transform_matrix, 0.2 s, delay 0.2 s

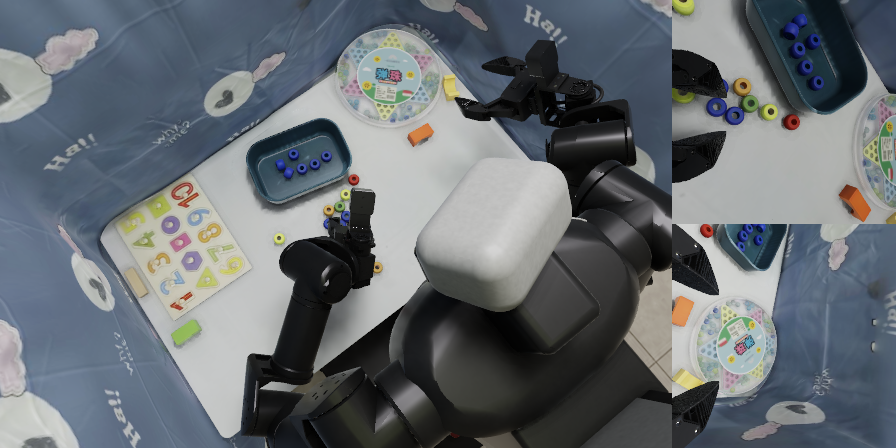R 378 -352 247, 80 17 -57, 24 -97 4, 92. L 316 6 69, 46 -29 -84, -66 -75 -10, 37. Camera 117 188 1157, 19 -14 -97, -60 -80 0
right matrix: 0.547 0.237 0.803 0.378 0.167 -0.971 0.173 -0.352 0.820 0.040 -0.570 0.247; gripper: 0.092
left matrix: 0.598 -0.657 0.458 0.316 -0.601 -0.746 -0.286 0.006 0.530 -0.105 -0.842 0.069; gripper: 0.037

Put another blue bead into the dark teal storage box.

left matrix: 0.600 -0.657 0.457 0.312 -0.600 -0.747 -0.286 0.003 0.529 -0.103 -0.842 0.060; gripper: 0.038
